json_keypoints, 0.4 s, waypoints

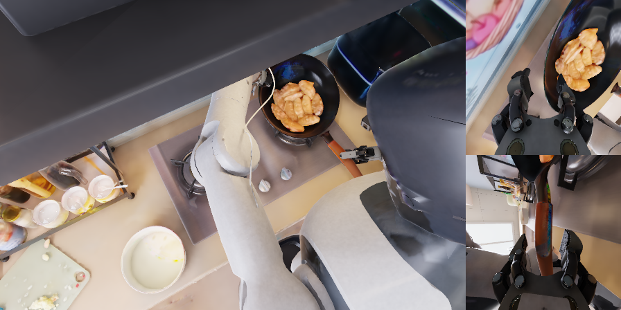R 235 -221 101, 47 80 -37, 5 -44 -90, 69. L 582 -108 185, 22 -50 -84, -80 -58 13, 49. Camera 86 281 968, 35 -20 -92, -49 -87 0
{"right": {"points": [177.9, -317.5, 145.2, 232.8, -201.9, 141.1, 236.9, -241.0, 61.2]}, "left": {"points": [556.0, -48.9, 285.7, 554.9, -128.4, 189.5, 609.9, -88.4, 180.3]}}

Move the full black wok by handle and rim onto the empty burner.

{"right": {"points": [181.7, -310.6, 142.2, 236.4, -194.9, 138.5, 240.8, -234.1, 58.2]}, "left": {"points": [558.8, -56.1, 272.3, 557.2, -136.0, 176.2, 613.4, -95.2, 166.9]}}
